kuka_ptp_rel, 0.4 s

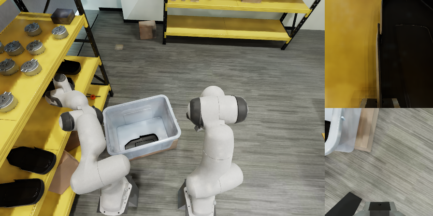R joints 18 25 -20 -146 38 166 -23, 422 -321 434, 0 0 -100, 51 -86 0, 0. L joints 26 80 26 -47 -18 147 -23, 652 803 441, 19 41 -89, 93 22 30, 5. Camera -164 -13 1559, 55 1 -84, 5 -100 2

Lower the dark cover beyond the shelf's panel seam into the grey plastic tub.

R: GRIP(0.4)
L: PTP_REL {A1 -4.09, A2 -4.01, A3 2.88, A4 -8.27, A5 0.28, A6 4.28, A7 -1.51}
L: GRIP(0.0)
